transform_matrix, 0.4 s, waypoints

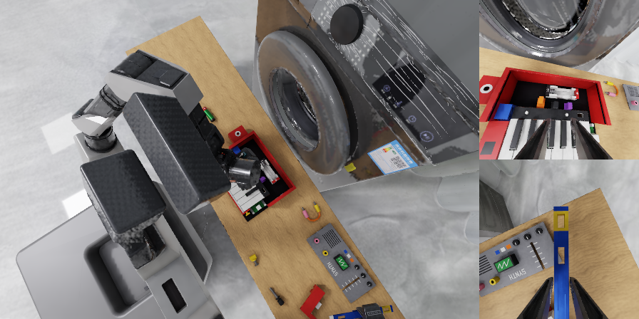R 315 -528 416, 6 8 -100, -42 -90 -10, 17. L 282 -13 456, 44 -17 -88, 5 -98 21, 20. Camera 186 -105 1167, 13 19 -97, 83 -56 0
right matrix: 0.906 -0.419 0.059 0.315 -0.422 -0.903 0.079 -0.528 0.021 -0.097 -0.995 0.416; gripper: 0.017
left matrix: 0.895 0.049 0.444 0.282 0.136 -0.976 -0.167 -0.013 0.425 0.210 -0.880 0.456; gripper: 0.020

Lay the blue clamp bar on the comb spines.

right matrix: 0.942 -0.285 0.180 0.307 -0.319 -0.926 0.204 -0.483 0.108 -0.249 -0.962 0.441; gripper: 0.002
left matrix: 0.912 0.113 0.393 0.282 0.254 -0.910 -0.328 -0.008 0.321 0.399 -0.859 0.482; gripper: 0.033
